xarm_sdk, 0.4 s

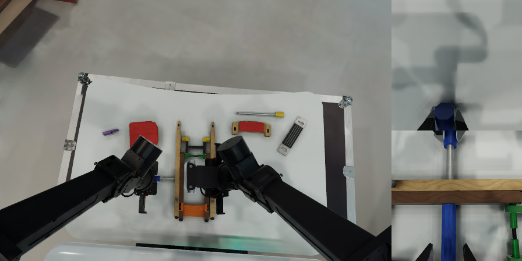R 257 -10 39, -3 58 -81, 100 6 0, 25. L 249 119 16, 1 -17 -99, 100 5 1, 15. Camera 226 3 759, 22 1 -98, 7 -100 0
right.set_servo_cartesian([256.7, -10.3, 38.7, 179.9, -35.5, 93.5])
right.set_gripper_position(241)
left.set_servo_cartesian([249.2, 119.5, 16.3, 179.7, 9.8, 92.6])
left.set_gripper_position(141)

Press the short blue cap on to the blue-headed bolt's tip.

right.set_servo_cartesian([286.9, -83.5, 43.5, 179.6, -34.7, 102.5])
right.set_gripper_position(292)
left.set_servo_cartesian([249.1, 119.4, 16.3, 179.7, 9.8, 92.6])
left.set_gripper_position(0)
